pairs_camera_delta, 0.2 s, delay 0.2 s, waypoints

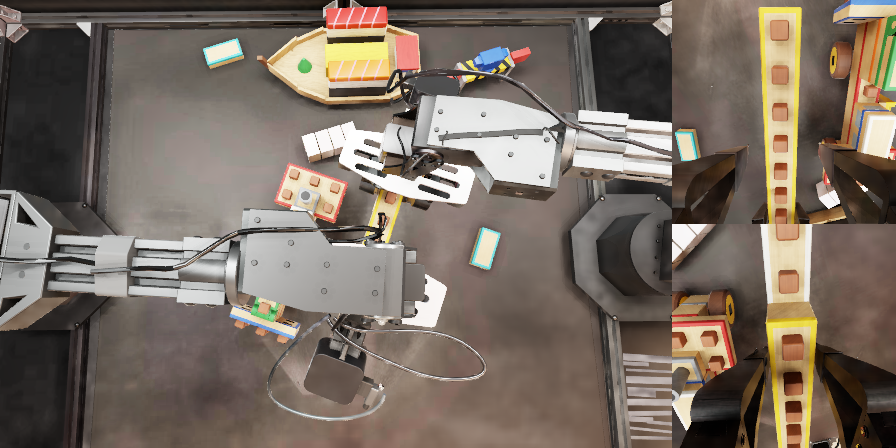R 77 -46 565, -1 14 99, 95 32 -4, 31. L 35 60 503, 2 13 99, -95 -31 6, 54. Camera 697, 0 -13 -99

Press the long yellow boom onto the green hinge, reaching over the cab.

R: position x=+0 y=-1 z=-1 rotation rx=+0.0 ry=-0.2 rz=+0.0 grip=-31 | L: position x=-1 y=+3 z=+4 rotation rx=-0.2 ry=-0.3 rz=+0.0 grip=+1
